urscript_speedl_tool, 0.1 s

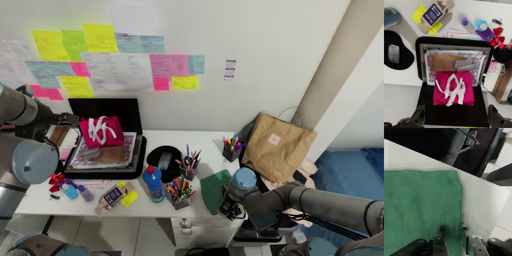R 182 928 351, -4 100 8, 38 9 -92, 25. L -426 514 458, -3 87 50, -100 1 -8, 88. Camera 947, 2 75 66, 100 -2 0

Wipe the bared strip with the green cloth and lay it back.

speedl(in_tool([0.000, 0.001, -0.005, -0.02, -0.02, 0.01]), a=5) # right
rq_move(255) # right
speedl(in_tool([0.000, 0.000, 0.000, 0.00, 0.00, 0.00]), a=5) # left
rq_move(0) # left
